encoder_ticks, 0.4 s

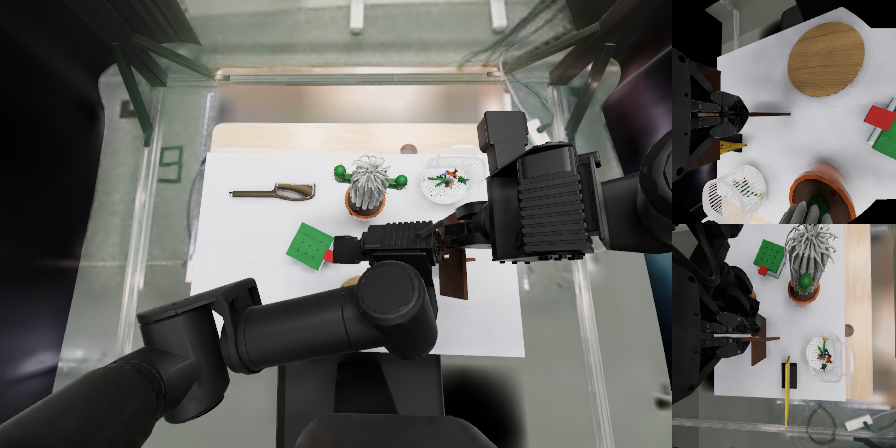R joints 64 -144 -30 -144 -162 -16 -47, 224 -146 229, 0 0 -100, 0 -100 0, 6. L joints -12 9 -74 -111 132 -74 62, 200 -118 116, 0 -37 -93, 100 0 0, 6. Camera 152 43 729, 19 4 -98, 3 -100 -3
2781,414,1708,406,200,1861,1515,6,1907,2150,1204,787,3553,1208,2757,6

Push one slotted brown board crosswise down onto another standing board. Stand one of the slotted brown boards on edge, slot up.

2828,425,1694,425,233,1861,1499,0,1907,2150,1204,787,3553,1208,2757,0
